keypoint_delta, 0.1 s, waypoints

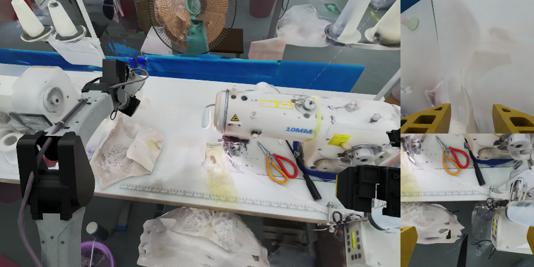R 288 348 144, 7 87 49, 99 -1 -13, 94. L -259 581 566, -13 76 64, 86 40 -31, 35. Camera 670, 0 80 59, 100 0 0

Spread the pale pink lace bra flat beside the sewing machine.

R500500500 L501501497494494509508500503
